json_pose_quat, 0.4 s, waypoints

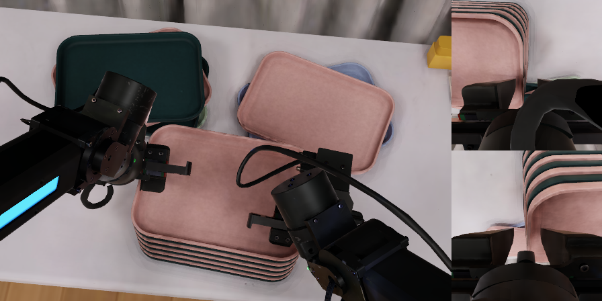R 283 -132 125, 53 -2 -85, 16 98 7, 32. L 350 102 123, 32 -13 -94, 16 98 -8, 33. Camera 0 1 898, 44 -2 -90, 1 -100 3
{"right": {"position": [0.283, -0.132, 0.125], "rotation": [0.277, 0.088, 0.957, 0.013], "gripper": 0.032}, "left": {"position": [0.350, 0.102, 0.123], "rotation": [0.169, 0.070, 0.982, -0.053], "gripper": 0.033}}

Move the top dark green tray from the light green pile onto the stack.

{"right": {"position": [0.302, -0.119, 0.162], "rotation": [0.275, 0.083, 0.958, 0.023], "gripper": 0.040}, "left": {"position": [0.361, 0.107, 0.159], "rotation": [0.169, 0.065, 0.981, -0.065], "gripper": 0.040}}
